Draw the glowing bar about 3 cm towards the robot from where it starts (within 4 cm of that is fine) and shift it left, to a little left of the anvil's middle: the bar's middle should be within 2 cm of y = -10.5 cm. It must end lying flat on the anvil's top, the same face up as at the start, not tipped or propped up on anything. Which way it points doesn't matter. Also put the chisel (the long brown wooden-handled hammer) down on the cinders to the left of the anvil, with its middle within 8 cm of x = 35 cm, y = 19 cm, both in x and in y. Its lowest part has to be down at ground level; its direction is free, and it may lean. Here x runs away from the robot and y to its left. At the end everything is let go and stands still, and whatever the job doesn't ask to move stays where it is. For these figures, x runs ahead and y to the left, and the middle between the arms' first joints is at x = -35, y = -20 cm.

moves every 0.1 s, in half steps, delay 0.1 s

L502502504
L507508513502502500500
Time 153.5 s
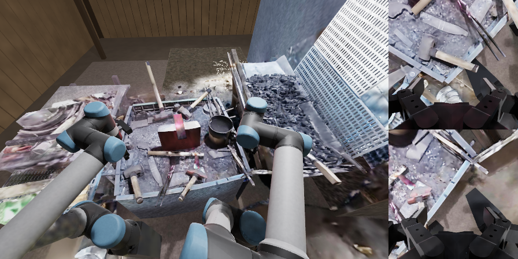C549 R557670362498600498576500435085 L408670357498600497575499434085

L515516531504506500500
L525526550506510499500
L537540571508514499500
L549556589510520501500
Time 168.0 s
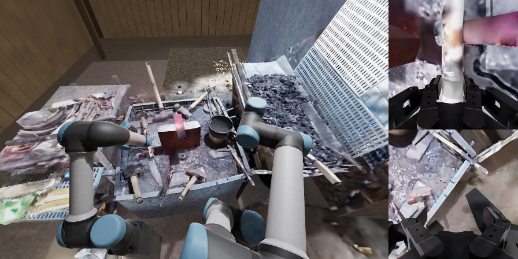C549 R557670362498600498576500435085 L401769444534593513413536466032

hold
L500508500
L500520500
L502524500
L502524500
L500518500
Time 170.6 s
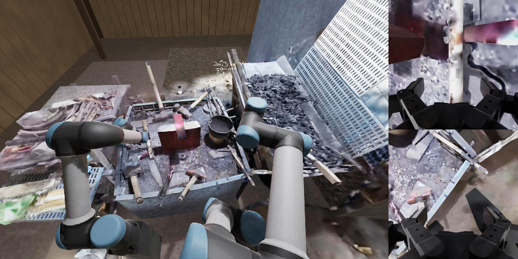C549 R557670362498600498576500435085 L396758442534593513413536466085

L497492494
L497496494
L500498496
hold
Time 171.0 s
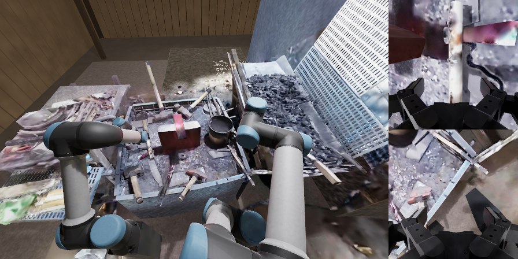C549 R557670362498600498576500435085 L395757442534593513413536466085

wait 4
R499500508500498500500
R491498531500490500500
R481496566500480500500
R463496608500468500500
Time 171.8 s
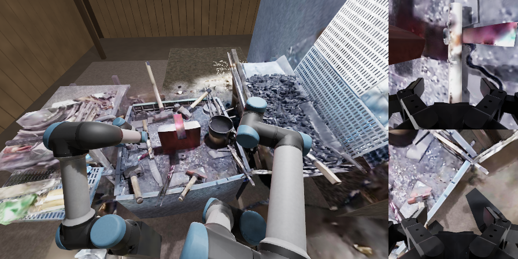C549 R557670363498600498577500436085 L395757441534593513413536466085

R439502653502456500500
R407516692502444500500
R368536723502436498500
R386536681502448498500
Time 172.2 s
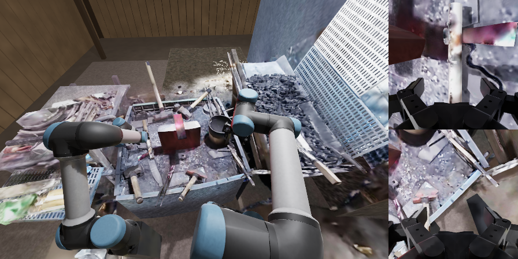C549 R551670379499600498586500450085 L395757441534593513413536466085

R351558690502444498500
R315582692502438500500
R342572651502450500500
R305598655502444500500
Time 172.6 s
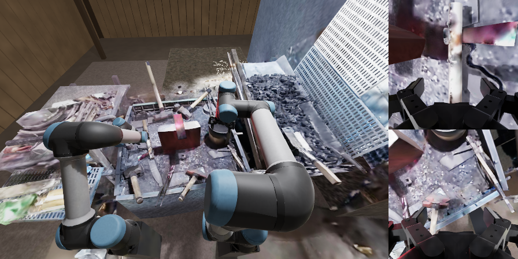C549 R534676403500600498596500472085 L395757441534593513413536466085

R350576610502460500500
R312602612502454500500
R282624607502450500500
R317604583502458500500
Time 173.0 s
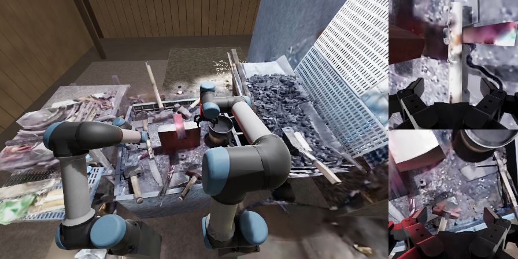C549 R513687418500600499600500491085 L395757441534593513413536466085

R298620573502456500500
R301622557500458500500
R311618543500462500500
R344600530500468500500
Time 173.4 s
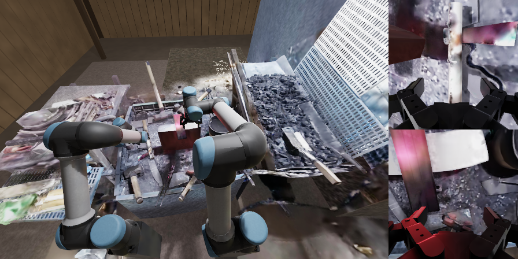C549 R490701428500600500600500510085 L395757441534593513413536466085

R391570519500478500500
R435544511500486500500
R464524506500494500500
R482512504
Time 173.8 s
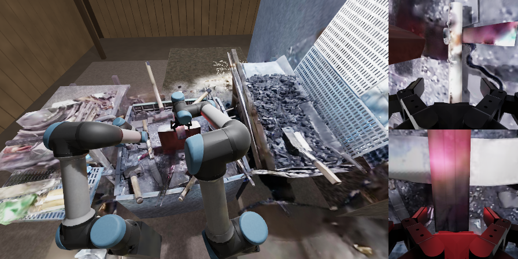C549 R475710430500600499598500520085 L395757441534593513413536466085

R492506503
R496502502
hold
hold
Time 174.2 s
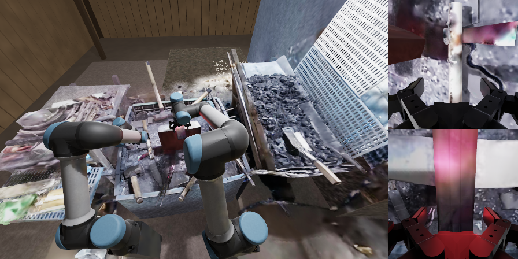C549 R473711431500600499598500521085 L395757441534593513413536466085

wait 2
R500508502
R501518506
R499524508
R499528508500498500500
R501528506
R500528504
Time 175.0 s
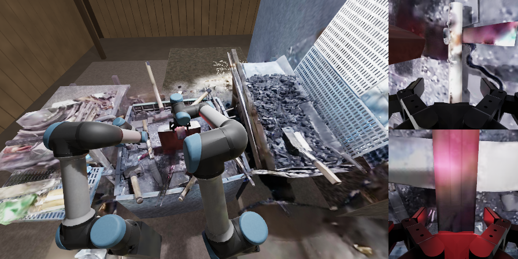C549 R473714432500600500598500521085 L395757441534593513413536466085

R502526502
R502526500
R504524500
R504522500
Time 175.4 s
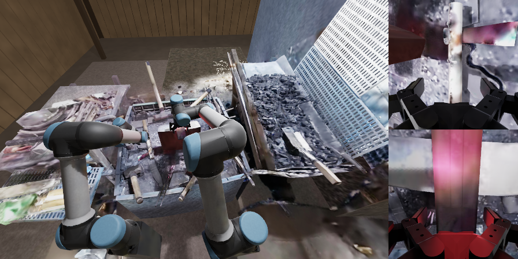C549 R473716432500600500598500521085 L395757441534593513413536466085

R504520498
R504520498
R504518498
R504516498
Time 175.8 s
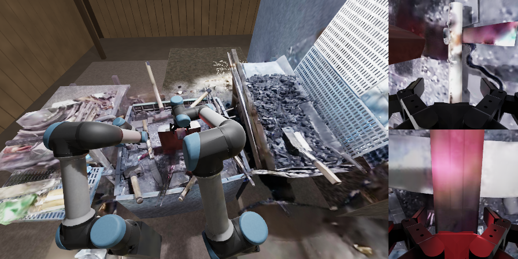C549 R473718433500600500598500521085 L395757441534593513413536466085

R504512498
R504510498
R504508498500500500460
R504506498500500500460
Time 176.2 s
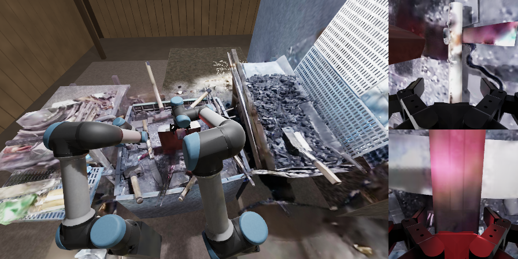C549 R473719433500600500598500521085 L395757441534593513413536466085

R504504498500500500460
R504502498
R502500498500500500460
R500498500500500500460
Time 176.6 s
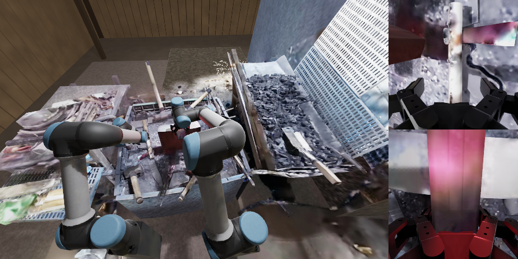C549 R473720432500600500598500522061 L395757441534593513413536466085

R500486500500500500460
R500474500500500500460
R500474500
R500476500
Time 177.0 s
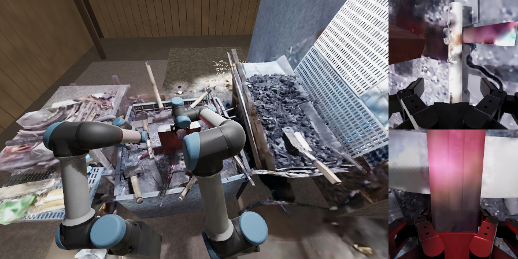C549 R473720432500600500598500522061 L395757441534593513413536466085

R500478502
R498480504
R498480504
R499482506
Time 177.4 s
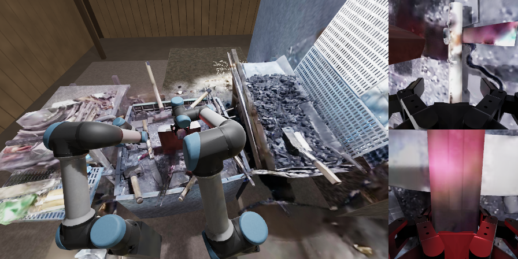C549 R474719432500600499598500522061 L395757441534593513413536466085

R497482506
R497486506
R498490504
R498494502
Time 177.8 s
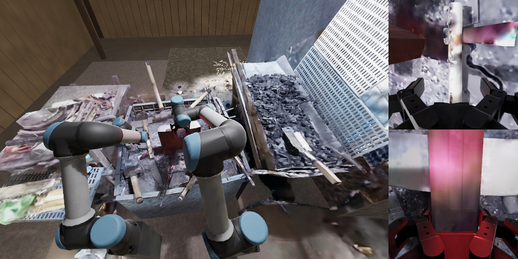C549 R473718432500600500598500522061 L395757441534593513413536466085

hold
hold
R500504498
R500504498
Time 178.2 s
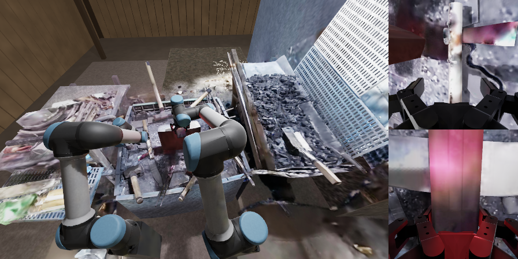C549 R473717432500600500598500522061 L395757441534593513413536466085

R500504498
R500504498
R500504498
R500504498
R500504498
hold
R474504487
R430508463
R406508449
R417508454
R438506468
R464504484
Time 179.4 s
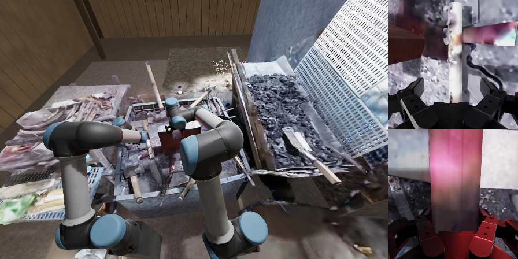C549 R465718427500600500598500522061 L395757441534593513413536466085

R481502492
R492502497
R496502500
hold
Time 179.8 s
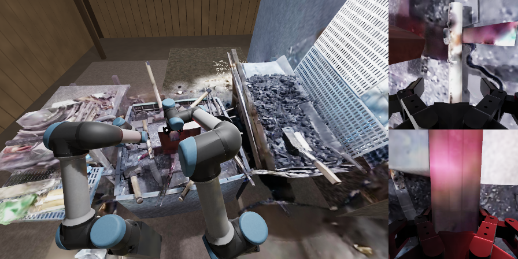C549 R461718426500600500598500521061 L395757441534593513413536466085

hold
R500508500
R500514500
R502514500
R502514500
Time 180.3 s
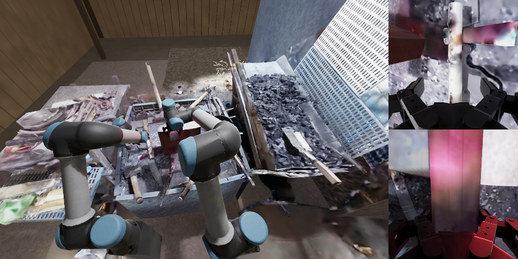C549 R461718426500600500598500522061 L395757441534593513413536466085

R502510498498500498524
R502508498498500498524
R504506496498500498524
R504504496498500498524
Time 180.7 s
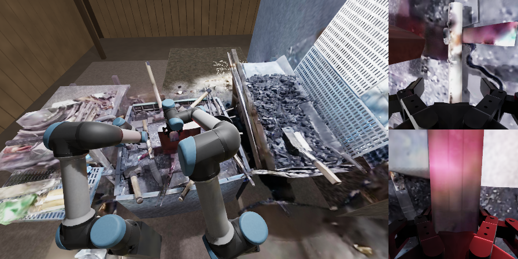C549 R461719426500600500598500522061 L395757441534593513413536466085

R504492498500500500523
R502478498500500500508
R502468498
R502456500
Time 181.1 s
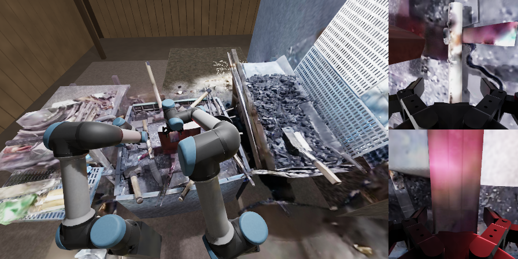C549 R461719426500600499598500522085 L395757441534593513413536466085

R500448502
R500444502
R500442502
R500440502
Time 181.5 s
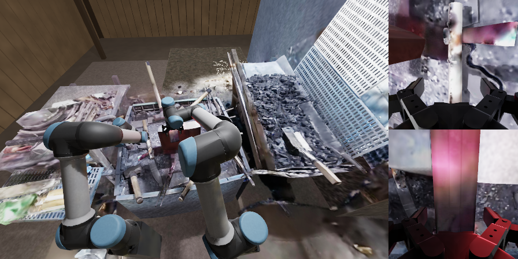C549 R461714426501600499598500522085 L395757441534593513413536466085

R500440502
R500438502
R500444502
R500456502
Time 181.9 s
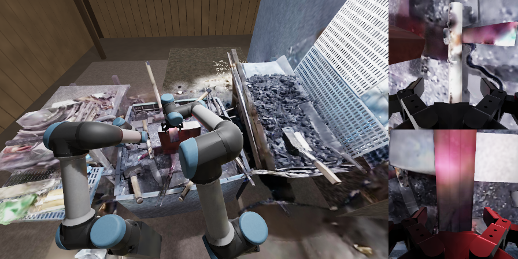C549 R461709426501600499598500522085 L395757441534593513413536466085

R500468502
R500478502
R500484502
R500488502
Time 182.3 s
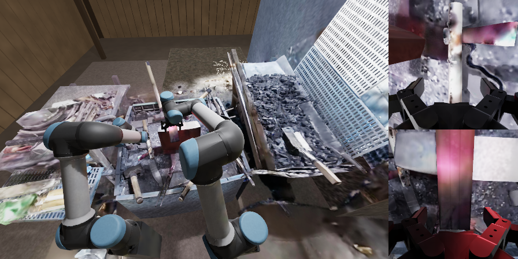C549 R461705426501600499598500522085 L395757441534593513413536466085

R500492502
hold
hold
hold
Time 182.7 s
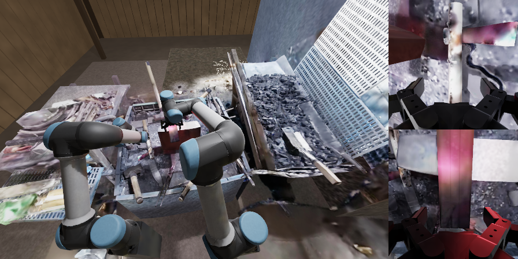C549 R461704426500600500598500522085 L395757441534593513413536466085

hold
hold
hold
hold
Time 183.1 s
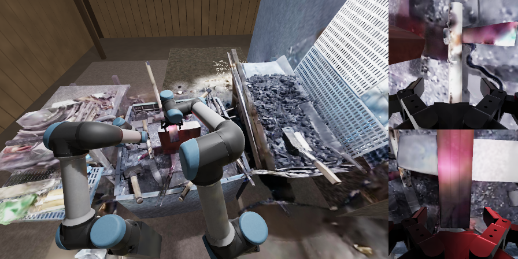C549 R461703426500600500598500522085 L395757441534593513413536466085

hold
R502504498
R502504498
R502504498
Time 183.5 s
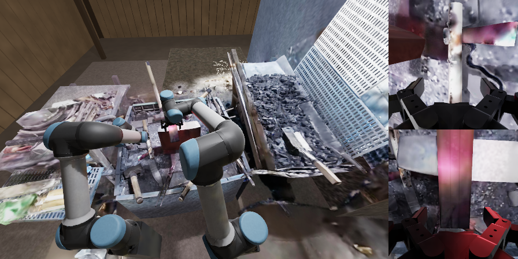C549 R461703426500600500598500522085 L395757441534593513413536466085

hold
hold
hold
hold
